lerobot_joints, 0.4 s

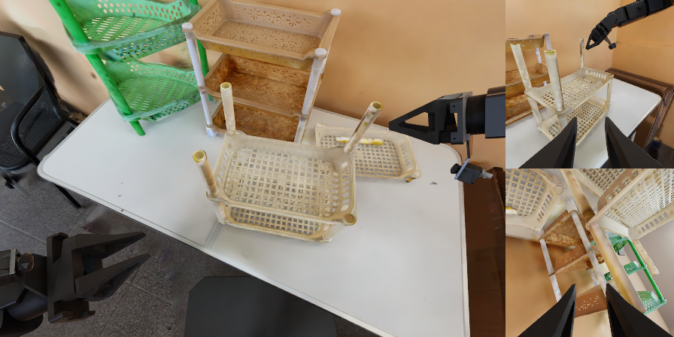R joints -71 75 94 -115 81 -4 -26, 492 -237 276, 40 65 -64, -57 73 38, 30. L joints -40 -37 20 124 36 -58 2, 279 184 265, 43 -90 -4, -90 -43 0, 29. Torso joints 40. Base. Camera 219 26 586, 50 0 -87, 0 -100 0
{"right_j1.pos": -71.4, "right_j2.pos": 75.4, "right_j3.pos": 93.8, "right_j4.pos": -114.6, "right_j5.pos": 81.2, "right_j6.pos": -3.5, "right_j7.pos": -26.4, "right_grip.pos": 30, "left_j1.pos": -40.5, "left_j2.pos": -36.5, "left_j3.pos": 19.9, "left_j4.pos": 123.8, "left_j5.pos": 36.5, "left_j6.pos": -58.4, "left_j7.pos": 2.0, "left_grip.pos": 29, "t1.pos": 40.0, "forward.pos": 0.0, "left.pos": 0.0, "turn_left.pos": 0.0}

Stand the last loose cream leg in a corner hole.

{"right_j1.pos": -69.8, "right_j2.pos": 74.3, "right_j3.pos": 94.0, "right_j4.pos": -113.0, "right_j5.pos": 68.9, "right_j6.pos": 4.4, "right_j7.pos": -26.1, "right_grip.pos": 31, "left_j1.pos": -40.5, "left_j2.pos": -36.5, "left_j3.pos": 19.9, "left_j4.pos": 123.8, "left_j5.pos": 36.5, "left_j6.pos": -58.4, "left_j7.pos": 2.0, "left_grip.pos": 29, "t1.pos": 40.0, "forward.pos": 0.0, "left.pos": 0.0, "turn_left.pos": 0.0}
